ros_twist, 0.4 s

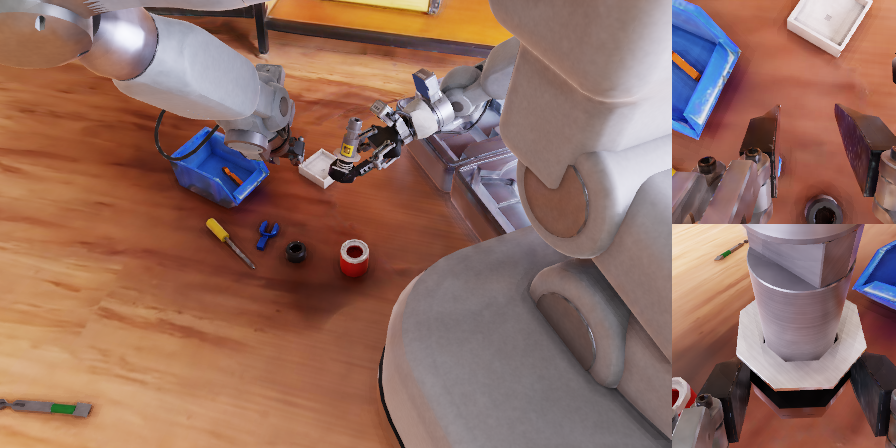R 379 156 117, -9 94 -31, 98 4 -17, 52. L 394 262 161, 46 -28 -84, -52 -86 0, 32. Camera -350 484 867, 60 -26 -75, -40 -92 0

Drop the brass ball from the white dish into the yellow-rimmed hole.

right_twist: {linear: {x: -0.048, y: 0.010, z: -0.059}, angular: {x: -0.25, y: -0.17, z: 0.17}}
right_gripper: {position: 0.011}
left_twist: {linear: {x: -0.042, y: 0.066, z: -0.083}, angular: {x: -0.03, y: -0.03, z: -0.10}}
left_gripper: {position: 0.032}
